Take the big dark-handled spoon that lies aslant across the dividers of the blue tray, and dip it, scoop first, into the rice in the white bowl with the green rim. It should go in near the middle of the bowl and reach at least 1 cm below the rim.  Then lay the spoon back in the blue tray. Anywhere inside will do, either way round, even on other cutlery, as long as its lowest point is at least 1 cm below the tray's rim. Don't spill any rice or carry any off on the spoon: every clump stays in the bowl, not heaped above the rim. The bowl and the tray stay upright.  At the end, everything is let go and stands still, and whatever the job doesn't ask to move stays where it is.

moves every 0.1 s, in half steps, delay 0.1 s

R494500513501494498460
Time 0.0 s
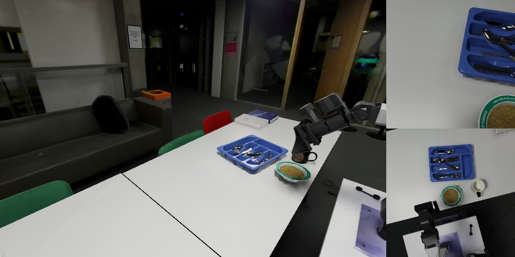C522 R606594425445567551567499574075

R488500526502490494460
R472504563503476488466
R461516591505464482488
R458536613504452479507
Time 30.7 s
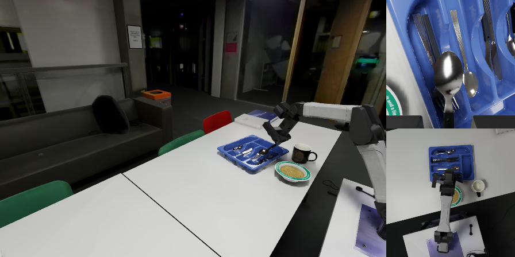C522 R612619487471589534471458586009

R376528594488494585492
R383530586488490582492
R401524569486488574492
R416514557488488566492
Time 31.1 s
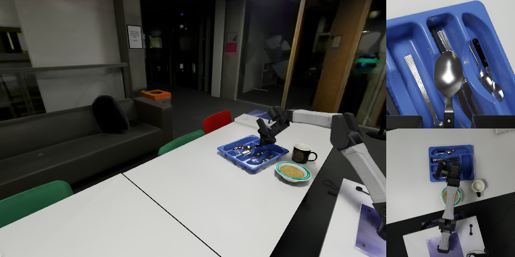C522 R599628500444577529486457589009

R436498537493488552492
R449486524496488543492
R463474514500490529492
R472468513505492522492
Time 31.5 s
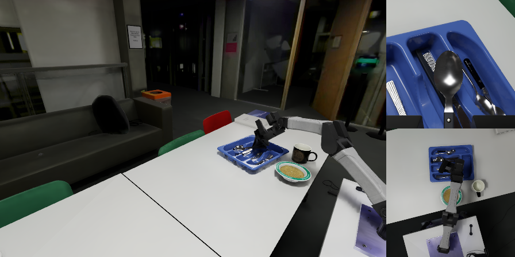C522 R590635507426563522495462592009

R482470510505494515492
R486476510504494512492
R490478508503494509492
R490482508503496509492
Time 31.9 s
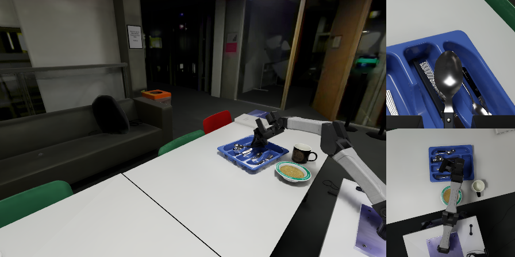C522 R588633508422559522495461592009

R496490502501496506492
hold
hold
hold
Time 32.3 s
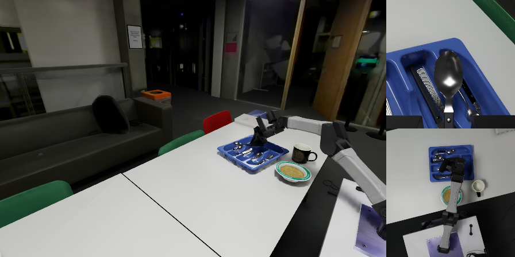C522 R587631508420557521495460591009

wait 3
R502520497497502498492
R505538496494502494492
R505558492490504494492
R506574490488504492492
R508578491487504491492
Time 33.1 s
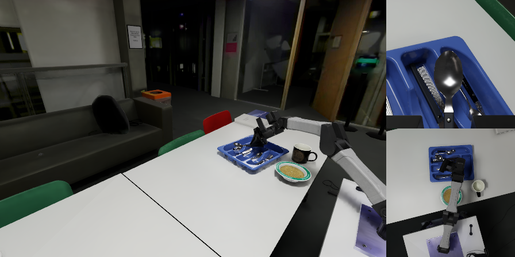C522 R587634508420557520495461592009

R507572493488504492492
R508560495491504492492
R507544497494504494492
R506526499496504495492
